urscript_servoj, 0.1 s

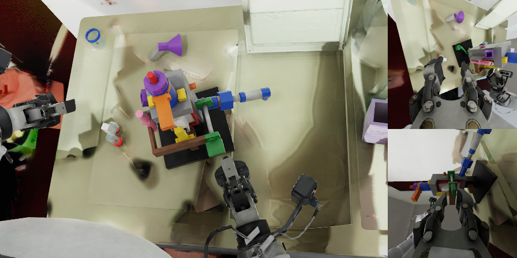R joints -94 -43 27 -111 8 -25 -44, 284 -80 139, 92 40 -2, -2 -1 -100, 22. L joints -41 -7 66 -131 -30 20 -5, 360 226 202, 54 -41 -74, -3 -88 47, 38. Camera 105 -205 847, 31 25 -92, 11 -97 -23
servoj([-1.6434, -0.7459, 0.4729, -1.9351, 0.1464, -0.4442, -0.7709]) # right
rq_move(209) # right
servoj([-0.7132, -0.1148, 1.1456, -2.2863, -0.5323, 0.3462, -0.0918]) # left
rq_move(175) # left

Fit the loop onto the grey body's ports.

servoj([-0.5213, -0.2038, 1.1659, -2.3123, -0.4204, 0.3680, 0.2181]) # left
rq_move(173) # left
